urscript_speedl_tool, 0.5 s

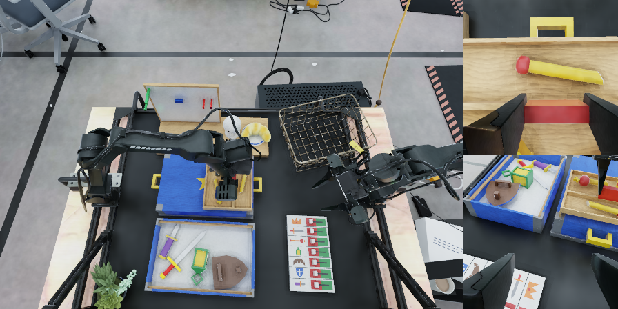R 244 701 191, -80 56 -20, -24 -1 97, 60. L 8 790 282, 36 93 -1, -4 0 -100, 44. Camera 910, 0 91 42, 100 0 0

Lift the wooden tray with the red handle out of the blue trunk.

speedl(in_tool([0.000, 0.000, 0.000, 0.00, 0.00, 0.00]), a=5) # right
rq_move(60) # right
speedl(in_tool([0.001, 0.003, -0.039, -0.01, -0.01, 0.01]), a=5) # left
rq_move(69) # left
